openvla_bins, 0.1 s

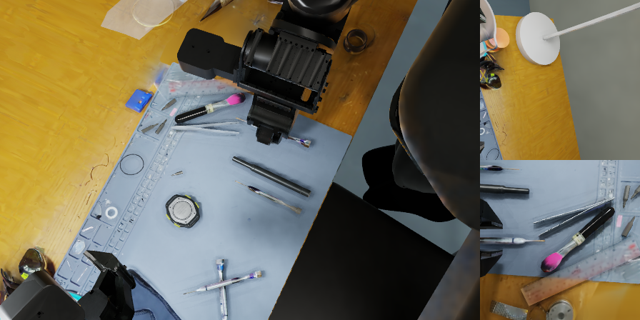R 48 -47 990, -1 30 95, 38 -88 28, 22. L -198 137 727, -60 -33 73, 67 -70 24, 107. Camera 962, 0 -30 -95

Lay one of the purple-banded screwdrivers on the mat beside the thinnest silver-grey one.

128 129 131 128 128 128 55 128 128 128 128 128 128 255
